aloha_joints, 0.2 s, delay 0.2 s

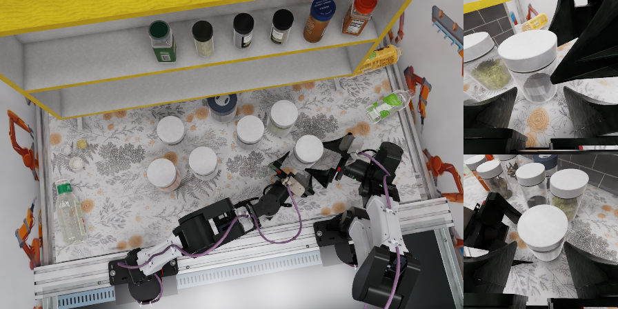R joints -27 53 11 -3 -75 -35, 217 -242 89, 61 77 -19, 76 -64 -14, 88. L joints -75 135 58 79 -26 10, 213 -201 42, 65 -76 1, -75 -65 -13, 89. Camera 36 42 1130, 22 -4 -98, -18 -98 0
[-1.305, 2.358, 1.020, 1.371, -0.458, 0.174, 0.95, -0.464, 0.920, 0.194, -0.046, -1.300, -0.609, 0.93]

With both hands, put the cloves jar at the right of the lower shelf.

[-1.284, 2.398, 1.099, 1.322, -0.451, 0.174, 0.95, -0.375, 0.936, 0.139, 0.269, -1.229, -0.407, 0.93]
